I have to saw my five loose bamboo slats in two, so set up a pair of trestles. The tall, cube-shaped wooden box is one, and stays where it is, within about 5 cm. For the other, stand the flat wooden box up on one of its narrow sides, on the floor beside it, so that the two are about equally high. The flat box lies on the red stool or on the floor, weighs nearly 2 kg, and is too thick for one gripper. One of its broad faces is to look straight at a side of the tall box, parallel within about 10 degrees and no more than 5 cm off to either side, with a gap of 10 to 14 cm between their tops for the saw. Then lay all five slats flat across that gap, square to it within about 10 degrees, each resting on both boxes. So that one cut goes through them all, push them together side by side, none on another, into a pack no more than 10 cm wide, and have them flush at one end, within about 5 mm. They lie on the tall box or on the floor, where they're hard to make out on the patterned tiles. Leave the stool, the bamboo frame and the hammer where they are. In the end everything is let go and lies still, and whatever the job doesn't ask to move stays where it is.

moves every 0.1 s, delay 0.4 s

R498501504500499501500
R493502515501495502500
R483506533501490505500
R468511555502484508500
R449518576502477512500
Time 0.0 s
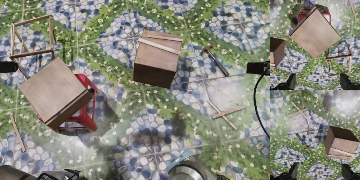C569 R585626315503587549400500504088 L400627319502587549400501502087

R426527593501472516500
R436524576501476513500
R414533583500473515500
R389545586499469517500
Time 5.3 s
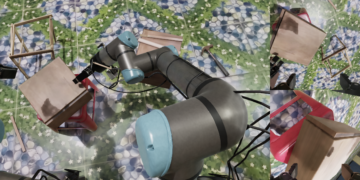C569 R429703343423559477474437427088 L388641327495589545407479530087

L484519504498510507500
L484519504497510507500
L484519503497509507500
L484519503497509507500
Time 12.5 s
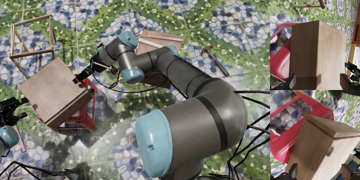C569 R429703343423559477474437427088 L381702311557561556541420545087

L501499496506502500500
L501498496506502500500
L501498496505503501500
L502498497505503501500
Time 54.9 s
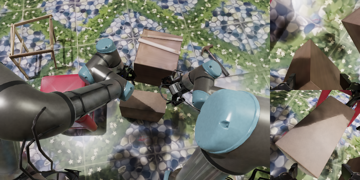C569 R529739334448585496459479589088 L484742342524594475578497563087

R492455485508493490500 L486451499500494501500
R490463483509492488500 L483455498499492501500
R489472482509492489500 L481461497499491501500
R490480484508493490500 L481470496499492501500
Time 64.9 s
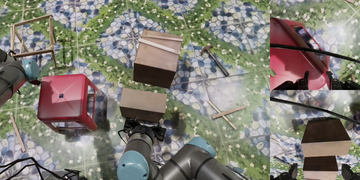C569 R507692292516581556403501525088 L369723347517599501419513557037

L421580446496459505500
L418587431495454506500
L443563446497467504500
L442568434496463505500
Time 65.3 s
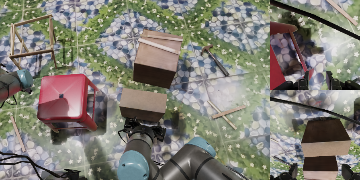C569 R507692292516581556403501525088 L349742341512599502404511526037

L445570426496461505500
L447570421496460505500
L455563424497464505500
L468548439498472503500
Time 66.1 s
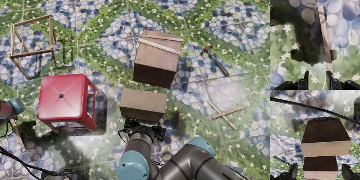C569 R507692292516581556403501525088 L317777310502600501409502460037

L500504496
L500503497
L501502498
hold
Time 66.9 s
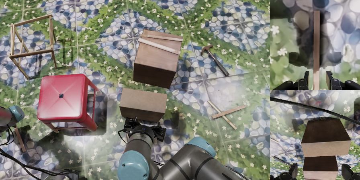C569 R507692292516581556403501525088 L313783301500600500415500448037

R490513510
R484522517
R478533524
R473544529
R470556533
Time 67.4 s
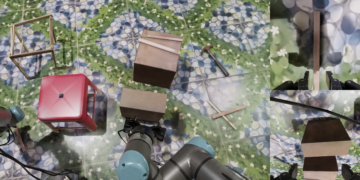C569 R506692292516581556403501525088 L313783301500600500415500448037

R469567534
R469579533
R472589530
R476598525
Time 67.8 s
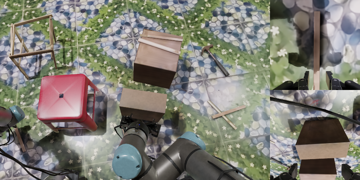C569 R502700298516581556403501525088 L313784301500600500415500448037

R481604518
R487608511
R493609503501500501500
R499607496
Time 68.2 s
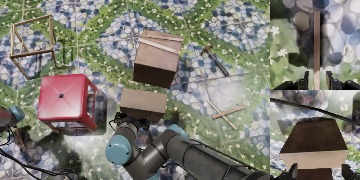C569 R495718306516581556403501525088 L313783301500600500415500448037

R505602489
R510594485
R513584482
R514571481
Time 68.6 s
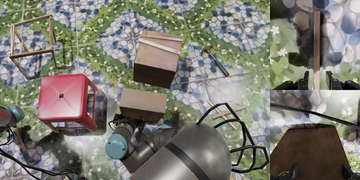C569 R491743309516581556403501525088 L313783301500600500415500448037

R513557482
R510541486
R507526490
R504515494
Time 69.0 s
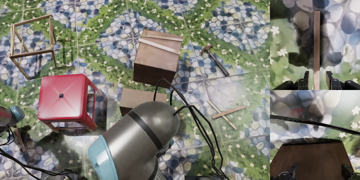C569 R493766306515581557403500526088 L313783301500600500415500448037

R502508497
R500504499
R500502500
hold
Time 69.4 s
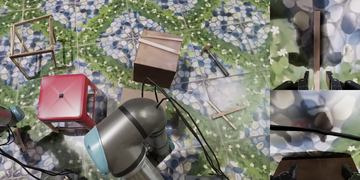C569 R496777303515581557403500526088 L313783301500600500415500448037

hold
hold
hold
hold
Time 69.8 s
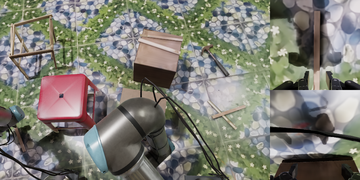C569 R496779302515581557403500525088 L313783301500600500415500448037

R500504504
R501509507
R502514511
R504517513
R504516512
R504516513
R504516514
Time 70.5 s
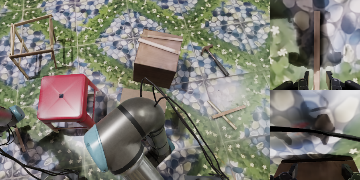C569 R496780303515581557403500525088 L313783301500600500415500448037

R504516514
R504515514
R503512511
R503510511
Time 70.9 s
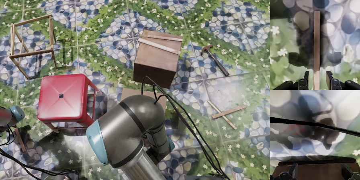C569 R497783306515581557403500525088 L313783301500600500415500448037

R503508511
R503506511
R503504511
R503503510
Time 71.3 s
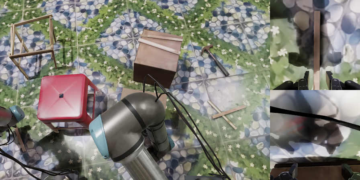C569 R497787309515581557403500525088 L313783301500600500415500448037

R503502510
R503501509
R503501509
R503500509
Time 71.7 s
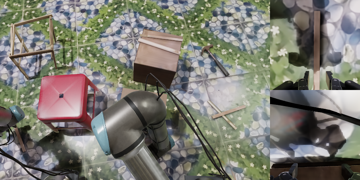C569 R498788312515581557403500525088 L313783301500600500415500448037

R503500507
R503500507
R502500506
R502500506
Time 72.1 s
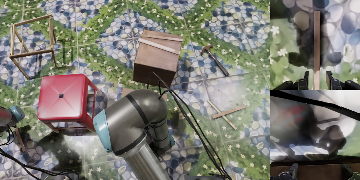C569 R499789314515581557403500525088 L313783301500600500415500448037

R502500505
R502500505
R502500505
R501500505
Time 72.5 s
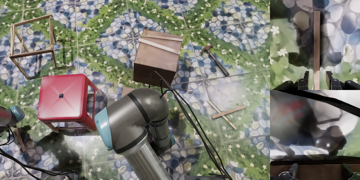C569 R499789315515581557403500525088 L313783301500600500415500448037

R501500505
R501500504
R501500504
R501499504
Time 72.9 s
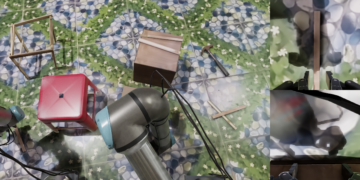C569 R499789316515581557403500525088 L313783301500600500415500448037

R502499504
R502499504
R502499505
R501499505
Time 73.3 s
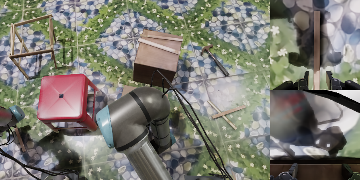C569 R500789317515581557403500525088 L313783301500600500415500448037

R501499505
R501499505
R501499504
R500499503
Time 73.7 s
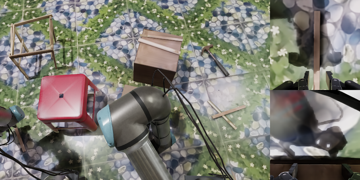C569 R500789318515581557403500525088 L313783301500600500415500448037

R500499502
hold
hold
hold
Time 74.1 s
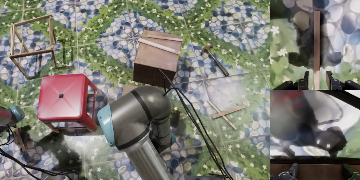C569 R500789319515581557403500525088 L313783301500600500415500448037

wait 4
R500499497
R499499494
R498486489
R496473485
R496452482500500500487
R496435481499500500487
R498422482499500500476
R500414482499499500476
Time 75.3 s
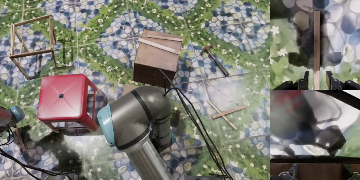C569 R500788319515581557403500526088 L313783301500600500415500448037

R506411484500499500476
R511409486500499500482
R510431489500500500481
R516432491500500500487
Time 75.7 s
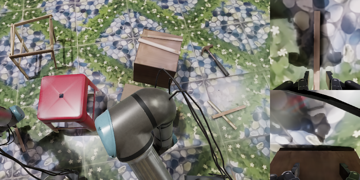C569 R499773315515581557403500526078 L313783301500600500415500448037

R521431493499500500490
R526425495499500500488
R529419495499500500491
R531416496500500500488
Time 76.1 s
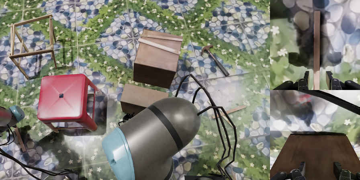C569 R500752312515581557403500525059 L313783301500600500415500448037

R532415495500500500488
R530422495500500500488
R527431495499500500490
R520451496499500500494
